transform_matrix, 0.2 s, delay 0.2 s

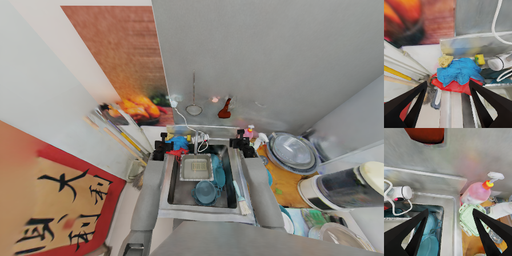R 608 -285 454, 81 -7 -58, 0 -99 13, 89. L 589 263 433, 79 4 -61, -2 -99 -10, 86. Base. Camera 161 57 1159, 62 0 -79, 1 -100 0
right matrix: 0.580 0.004 0.814 0.608 0.107 -0.992 -0.071 -0.285 0.807 0.128 -0.576 0.454; gripper: 0.089
left matrix: 0.612 -0.024 0.790 0.589 -0.097 -0.994 0.045 0.263 0.785 -0.104 -0.611 0.433; gripper: 0.086
base: 0.000 0.000 0.000

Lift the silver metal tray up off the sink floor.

right matrix: 0.580 0.004 0.814 0.608 0.106 -0.992 -0.071 -0.284 0.807 0.127 -0.576 0.454
left matrix: 0.646 -0.022 0.763 0.553 -0.075 -0.997 0.035 0.248 0.760 -0.079 -0.645 0.410; gripper: 0.075
